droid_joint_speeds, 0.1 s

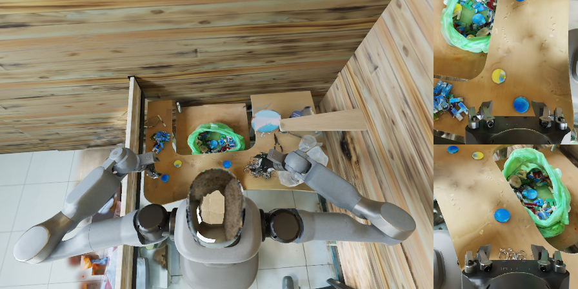R joints -142 0 93 132 47 -34 -29, 320 -175 134, 25 49 -84, 93 -36 6, 67. L joints 167 -14 -134 -136 -24 41 60, 283 295 172, 20 -20 -96, -96 -24 -15, 67. Camera -50 -11 1258, 39 2 -92, 1 -100 -2

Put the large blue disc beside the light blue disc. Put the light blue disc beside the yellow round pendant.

[-0.22, -1.38, 0.00, -0.50, 0.33, -0.07, 0.37, 0.36, 0.29, 0.79, 0.35, 0.22, 1.16, -0.03, 0.40, 0.36]
